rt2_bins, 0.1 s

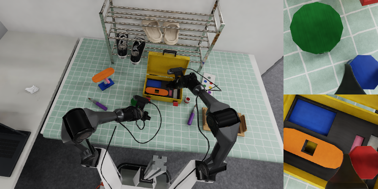R 441 -114 96, 41 17 -89, 34 -94 -2, 41. L 252 65 48, 41 -13 -90, -31 -95 0, 41. Camera -117 40 910, 50 3 -87, 11 -99 3

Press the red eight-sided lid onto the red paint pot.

0 123 117 128 128 127 135 255 128 128 128 128 128 128 255
